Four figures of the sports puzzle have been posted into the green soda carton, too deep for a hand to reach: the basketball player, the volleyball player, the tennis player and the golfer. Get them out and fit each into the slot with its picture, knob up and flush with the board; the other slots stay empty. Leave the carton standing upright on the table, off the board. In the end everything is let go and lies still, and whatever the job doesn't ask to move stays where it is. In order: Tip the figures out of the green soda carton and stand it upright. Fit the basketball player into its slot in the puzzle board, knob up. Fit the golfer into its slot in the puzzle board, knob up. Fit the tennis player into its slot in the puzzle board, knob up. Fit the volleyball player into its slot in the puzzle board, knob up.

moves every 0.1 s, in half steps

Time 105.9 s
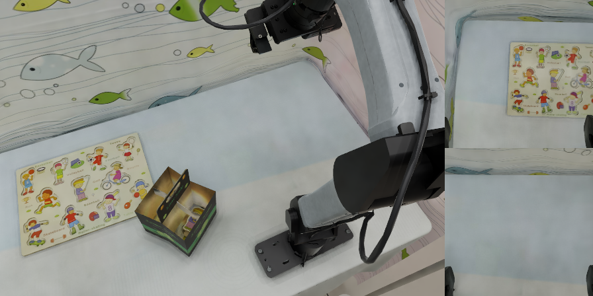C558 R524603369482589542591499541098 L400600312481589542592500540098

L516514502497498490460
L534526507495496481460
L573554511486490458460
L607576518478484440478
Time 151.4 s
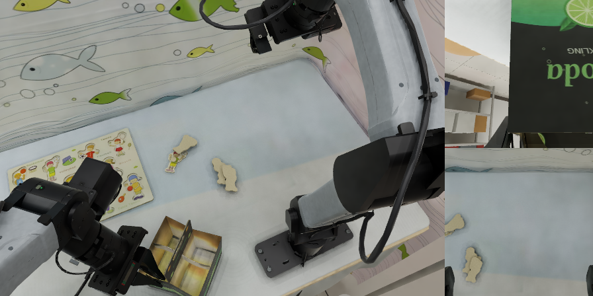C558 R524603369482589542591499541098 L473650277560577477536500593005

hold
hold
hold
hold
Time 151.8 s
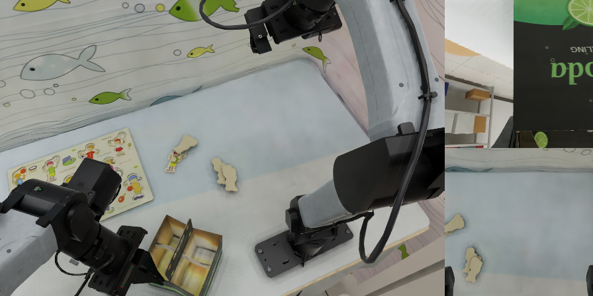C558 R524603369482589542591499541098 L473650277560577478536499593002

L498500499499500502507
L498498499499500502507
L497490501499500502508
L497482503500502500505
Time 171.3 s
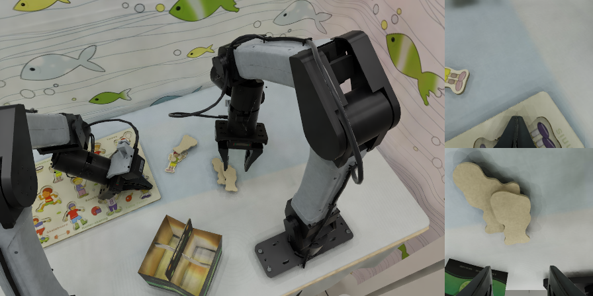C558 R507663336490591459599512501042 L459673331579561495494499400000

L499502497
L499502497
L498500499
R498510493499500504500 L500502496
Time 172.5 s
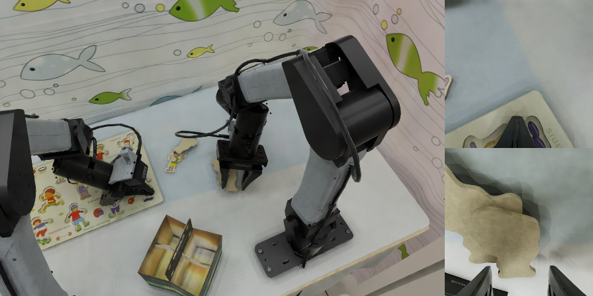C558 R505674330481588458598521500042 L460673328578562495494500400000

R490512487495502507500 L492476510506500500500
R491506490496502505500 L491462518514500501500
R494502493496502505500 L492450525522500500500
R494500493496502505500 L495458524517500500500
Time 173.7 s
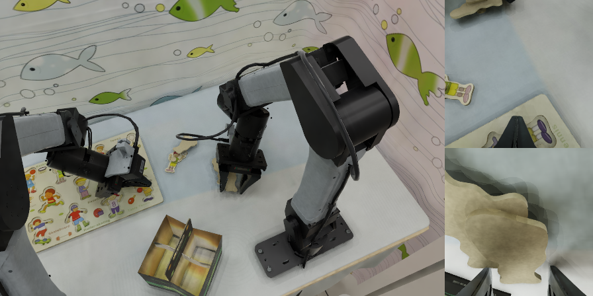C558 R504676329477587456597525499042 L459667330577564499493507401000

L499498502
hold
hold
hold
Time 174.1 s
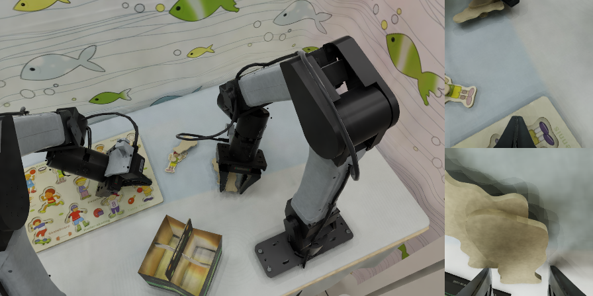C558 R504676329477587456597525499042 L460666330578563500493508401000

hold
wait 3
R500498504505498498500
R501498509508498497500
R501496513512498496500
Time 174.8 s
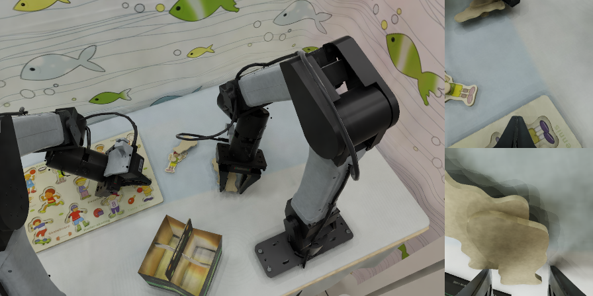C558 R504676329477587457597525499042 L459666330578563500493508401000

R500494515515498495500
R501494513513498494500
R502492511512498496500
R502492511510500497500
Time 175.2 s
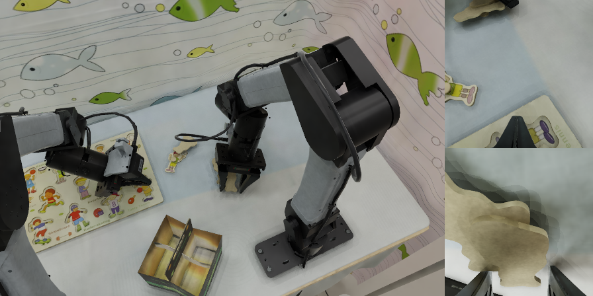C558 R504676330479588458597523500042 L459666330578563500493508401000

R502492511510500497500
R500492511509498499500
R501494509507498498500
R500496506
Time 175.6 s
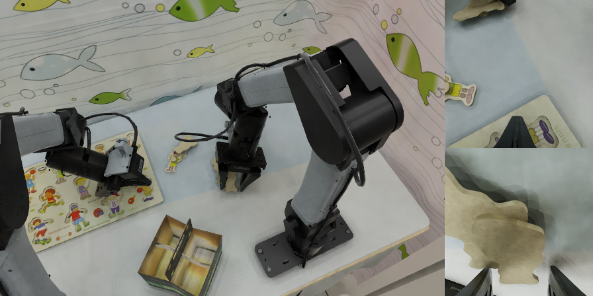C558 R505676330480590461598522501042 L459667330578563500493508401000

R499496504
R499496504
R497496503
R497498503
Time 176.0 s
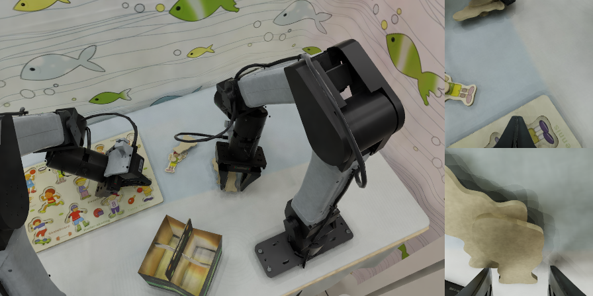C558 R505675331480590462598522501042 L459667330578563500493508401000

R497498503
R499498504
R497498503
R499498504
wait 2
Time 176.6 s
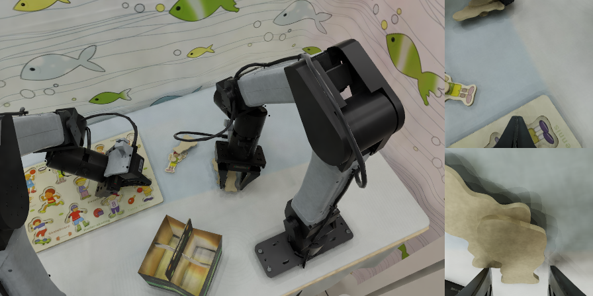C558 R504675331480590462598522501042 L459667330578563500493508401000

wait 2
R499500497
R500502496499502497500
R499502491498504495500
R500502489497504492500
R501502492498502493500
R502502494
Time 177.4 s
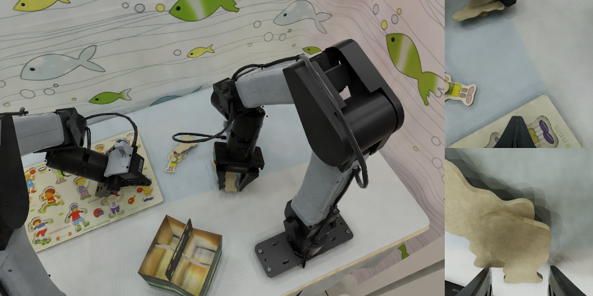C558 R504675330481590462598520500042 L459667330578563500493508401000

R503502497
R503502497
hold
hold
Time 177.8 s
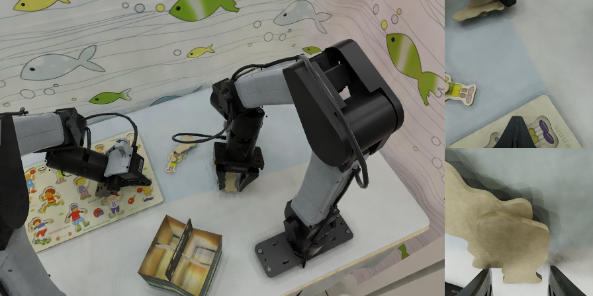C558 R504675330482591462598519500042 L459667330578563500493508401000

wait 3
R502502494496502499500
R501502492494502498500
R501502492494502500500
R501502492
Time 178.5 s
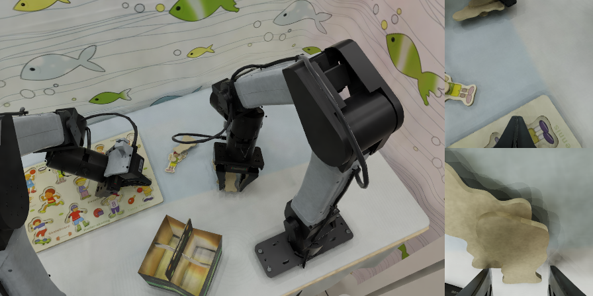C558 R504675330483591462598519499042 L459667330578563500493508401000

R501502492
R500502494
R501502492
R500502494
R500504496
R500504496
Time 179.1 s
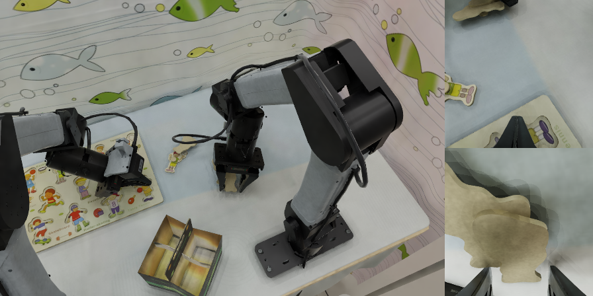C558 R504676330483590461598518499042 L459667330578563500493508401000

R500502496
hold
hold
hold
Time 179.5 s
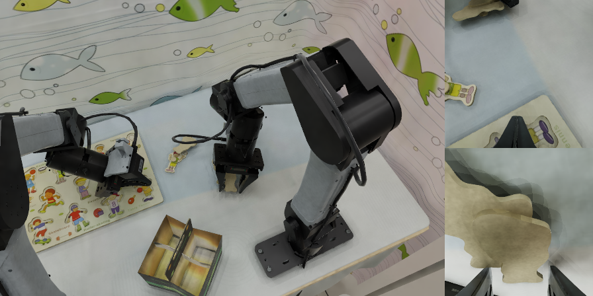C558 R504676329482590460598519499042 L459667330578563500493508401000

hold
R503502499501500498495 L500500500500500500506
R503502499501500498495
R503500499501500498492
R502500501501500498492
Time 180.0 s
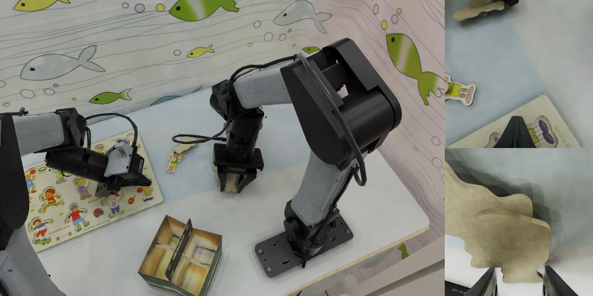C558 R504676329482590460598519499033 L459667330578563500493508401000

R502502501501500498492
R502502501501500498492
R502502501501500498492
R502500501500500500492
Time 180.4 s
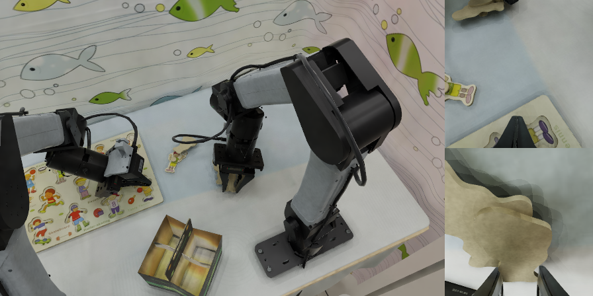C558 R504676329482590460598519498027 L459667330578563500493508401000

R502500501500500500495
R502502501500500500495
R503500499500500500506
R503500499
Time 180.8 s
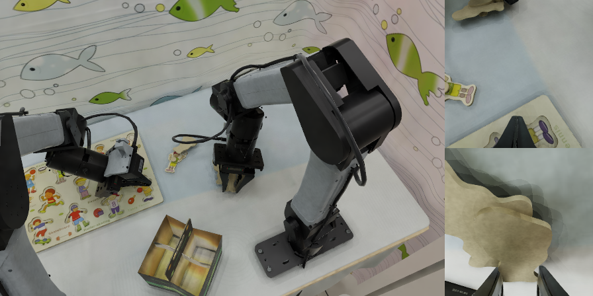C558 R504676329482590460598519498027 L459667330578563500493508401000

R499492504506500502500
R495484507510500506500
R489462517522500515500
R481444527534498524500
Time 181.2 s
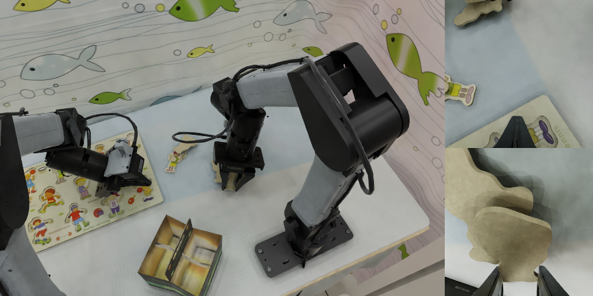C558 R504674330480591463598521499027 L459667330578563500493508401000

R450446530537492542500
R423458526535486559500
R397466518530474576500
R382462505527464586500
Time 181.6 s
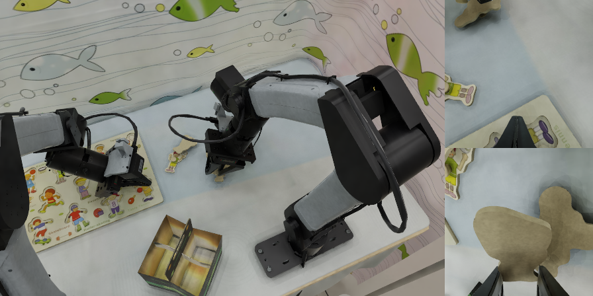C558 R494668337458589483590544509027 L459667330578563500493508401000

R381450497532454590500
R386440490534448588500
R398432482542444585500 L493478502499496497535
R407428479546444580500 L488458504498492495535
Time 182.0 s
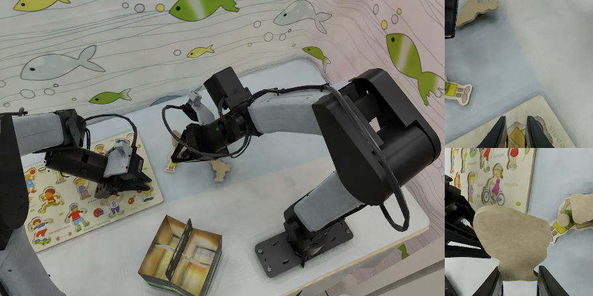C558 R475662341425565490557572541027 L459666329578563499494506400015

R423430472551444573500 L472410511499484487520
R433434469554446566500 L461362523505478481500
R445434466561448563500 L451326537520472478500
R451436466565452560500 L452314539528470477500
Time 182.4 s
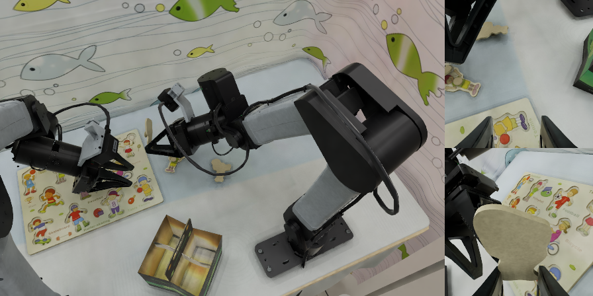C558 R460648341406532486510561579027 L452649328583555503508494401035

R459438462570458557500 L453316531530470477500
R466440461571462556500 L456318524532470478500
R473444459572470552500 L472350521533476483500
R479446462572476552500 L491380522531480486500
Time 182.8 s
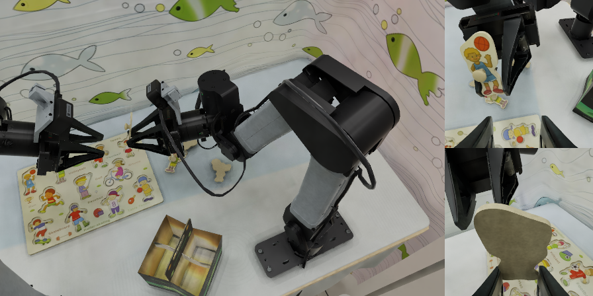C558 R454636338402506479481519596027 L444627330587545521524500403035

R485460466559482540500 L510426519524490492500
R491478473543488528500 L518452515517494496500
R495490481525492514500 L515466510511496498500
R499496487514494508500 L516470504508498497500
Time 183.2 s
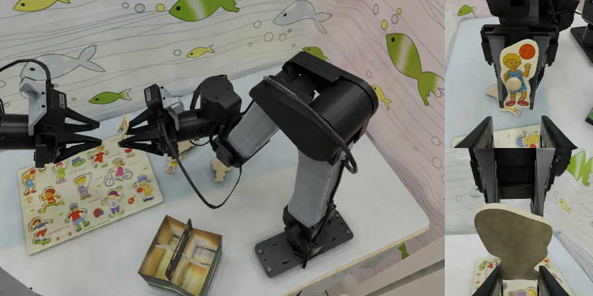C558 R452631335403497475475495597027 L444623333586542527528505404035

R500498489507494503500 L515472500508500497500
R500498489506494502500 L516474498507502498500
R499498491506496502500 L516474498509502499500
R499498491506496502500 L513474499509502499500
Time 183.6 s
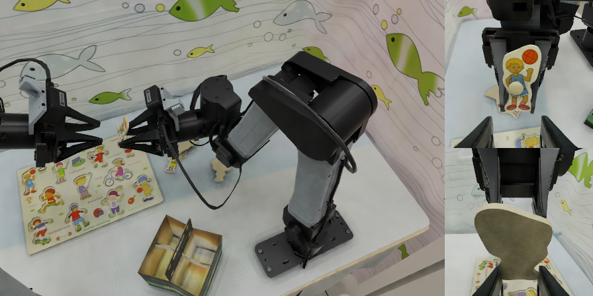C558 R452631334404497474474493596027 L445621332587542527528504404035

R500498494 L511478500509502499500
R500498496 L506486500
L504492501
L502494501
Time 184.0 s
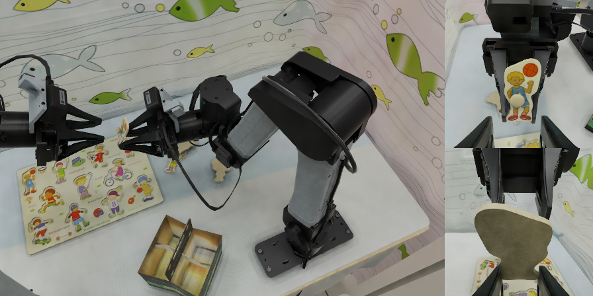C558 R452631334404497473473492596027 L446620332587540528528506404035

hold
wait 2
L507502503497498501500
L513506505496498500500
L525512503487496499500
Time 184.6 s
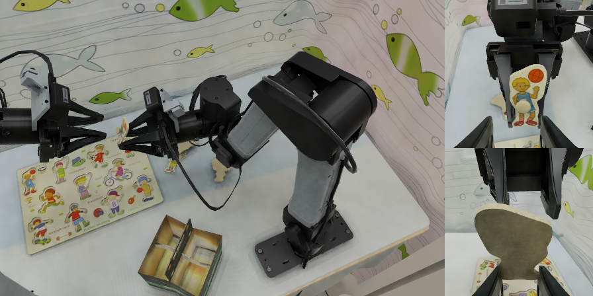C558 R452631334404497473473491596027 L447619334586541529528511404035

L529522498482494497500
L529526496478494496500
L524524494478494496500
L519524497482494497500
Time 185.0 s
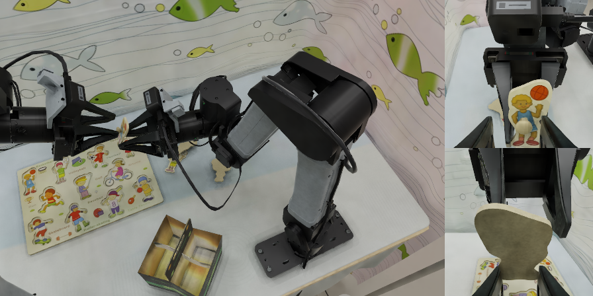C558 R452631334404497473473491596027 L452620335586541529529508405035

L515524495484496498500
L509520493486496499500
L503520493487496499500
L501518492489498500500
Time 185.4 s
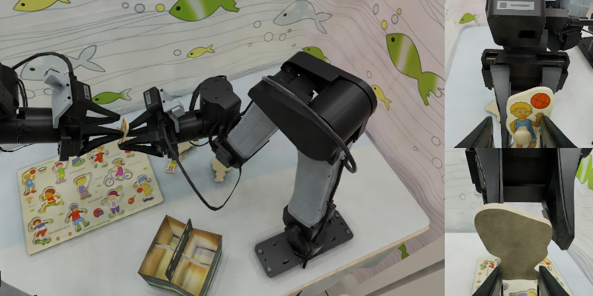C558 R452631334404497473473491596027 L454621335586541529530505405035

L501518492491498501500
L500518494491500501500
L498518493491500501500
L498516495493500502500
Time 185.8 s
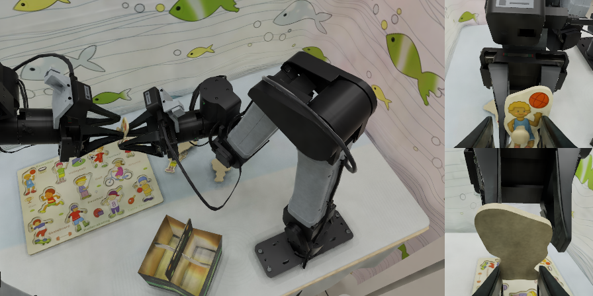C558 R452631334404497473473491596027 L454621335586541529530504405035

L499514497
L499510497
L498508499
L500506500
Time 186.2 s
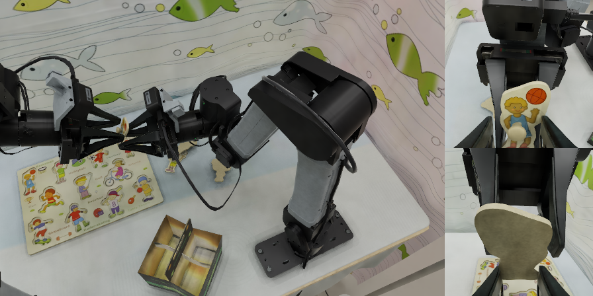C558 R452631334404497473473491596027 L454622334586542529530502405035

L499506502
L499504502
L499504502
hold
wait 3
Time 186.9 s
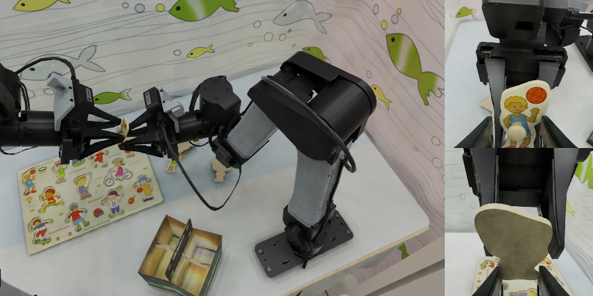C558 R452631334404497473473492596027 L454623334586542528530502405035

R500498500500500500490 L500500500500500500464
L500500500500500500464
L499500502502500501487
L499500502502500501489
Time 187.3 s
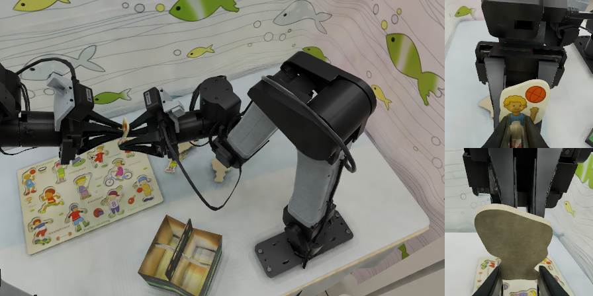C558 R452631333404497472473492596027 L454623334586542528530501405011

L499500502502500501489
L500500500502500501489
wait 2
R500498500499500502522
R500498500499500502522
R500500500500500500515
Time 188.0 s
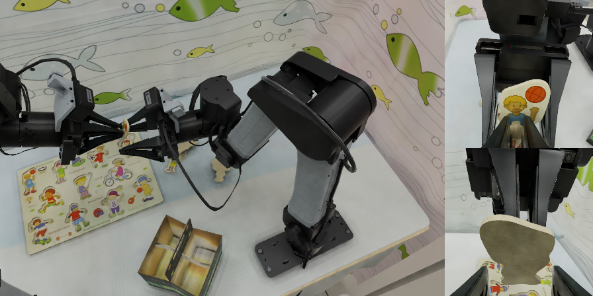C558 R452631333404496472472491596048 L454623334586543528530501405011

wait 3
R509504504
R519506507
R535512514494500498500 L496496499
R550520522490502494500 L494494498
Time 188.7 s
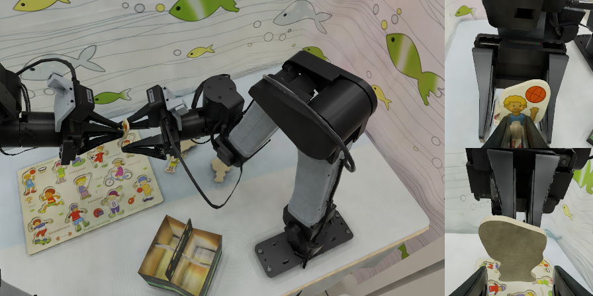C558 R454630335404495473473490596049 L454623334586543528530501405011

R533532532463508479492 L481496499497496503490
R506538534440510468492 L470500499492492505490
R485532539425516460493 L436526509476474518490
R472514549423524461500 L411548519461460530490
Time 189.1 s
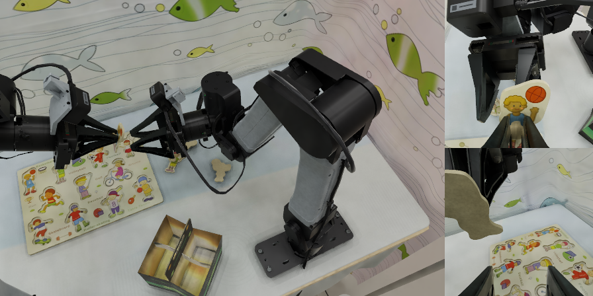C558 R455639339403506475477524594040 L451624333584546528533497406011

R467504552425532460500 L389568521445442536490
R468510550424536458500 L377578523435430539490
R472516543428540455500 L368584519432418538490
R476518540430544453500 L363586515432410536490
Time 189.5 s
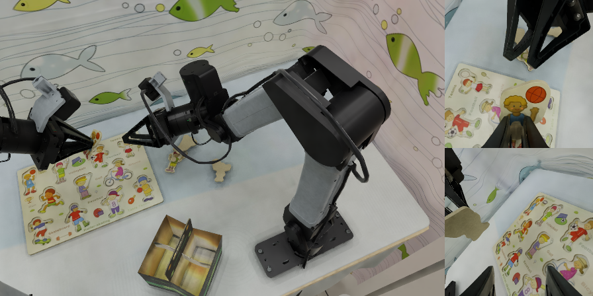C558 R450646345406529484510571570039 L434636337561571536564483425011

R482520534433548450500 L359586509436402533490
R488520532437550447500 L356586502438396532490
R497522529442554445500 L357586493445392530490
R502522527449556444500 L354586488450388528490
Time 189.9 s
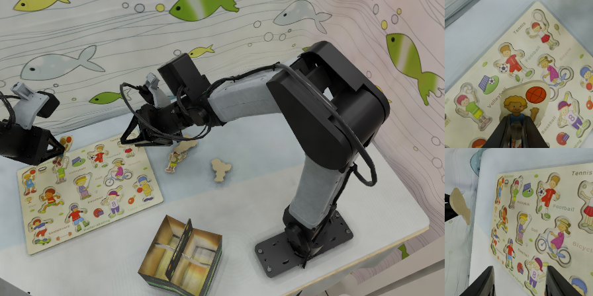C558 R450653347418555487549581533039 L415648340529588537593483468011

R513528522453560439500 L356580483459384529490
R520536521457564434500 L356578478465382529490
R529542520466568429500 L375574473471392525490
R538546519472568424500 L388570469474402522490
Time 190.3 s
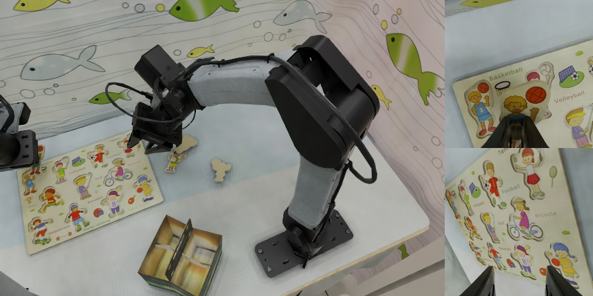C558 R454658345442581489582558495039 L397659340499595531598495519011

R547542523484570421500 L422562469477430515490
R550536526495570419500 L449552471481454510490
R552530533510570418500 L468536477487472506490
R554524538522570416500 L475526482490482505490
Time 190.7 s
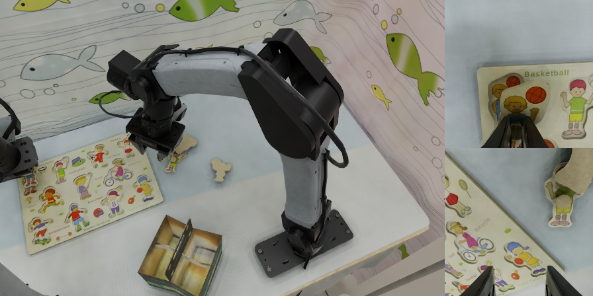C558 R461662344476597492593520468039 L393666338491597522593500538011

R547518551540564419500 L477516487492488503490
R542512557553560420500 L478510489494490504490
R531508557555546436500 L480506492497490503490
R524506554551534451500 L480506492497490503490
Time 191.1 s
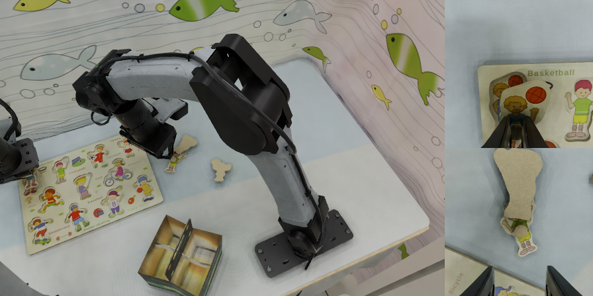C558 R467664348520598507583487445039 L392667337491597521592500539011

R517502545539522472500 L480506492497492503490
R512500535525514484500 L483504493497492503490
R510500523516506491500 L488500497
R509502514509504493500 L493496502
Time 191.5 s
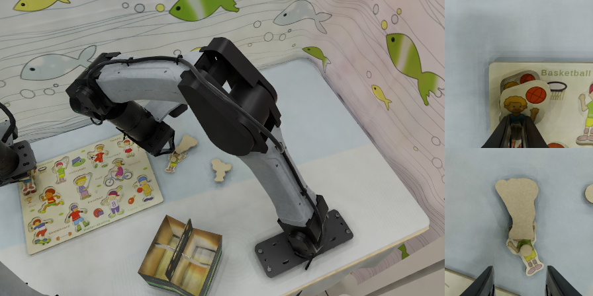C558 R469664352530594518576488436039 L390668336489598518590502543011

R508506512507502492500 L495496502
R509506510507500494500 L497496503
R508506507505500493500 L499496504
R505504504 L498496506
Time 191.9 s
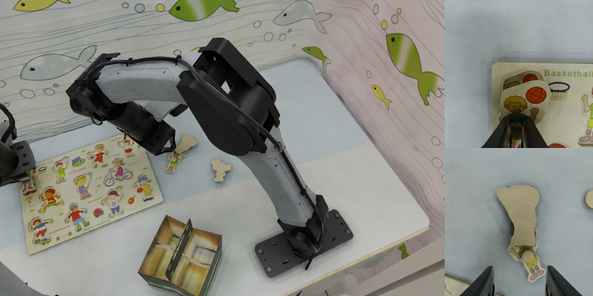C558 R469664353532592521575488435039 L390668336488598518590503543011

R504506501 L499496504
L499496502
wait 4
L500502500502500501490
L497506501501498503490
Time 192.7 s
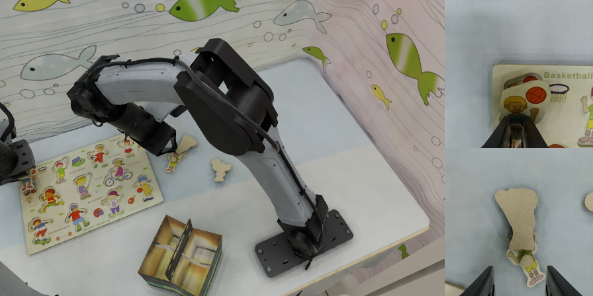C558 R470665353534592521575487435039 L390668336488598519590503543011

L498508499
L499508497
L502512494
L503514493498498499490
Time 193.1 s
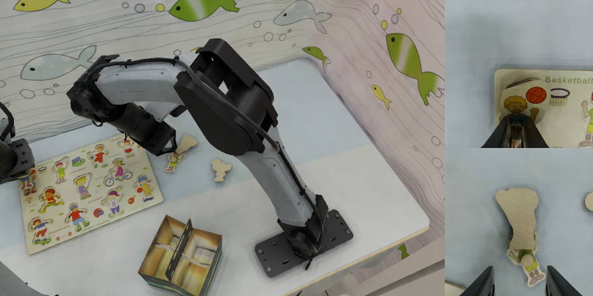C558 R470665353533592521575487435039 L389668337487597520590503544011

L506518491
L506522490495498496490
L507522488495498496490
L508522486494498498490
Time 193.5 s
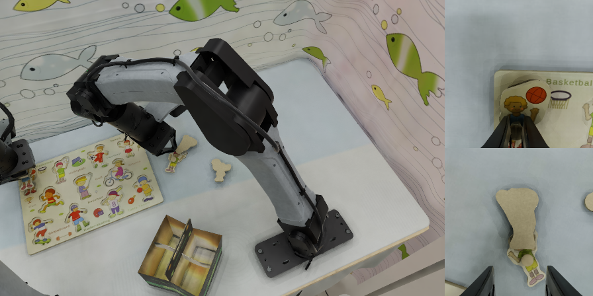C558 R470665353533592521575487435039 L389668337487597519590503544011

L508516486
L508516486
L508516486
L508516486
L510516487
L510516487
L506512490
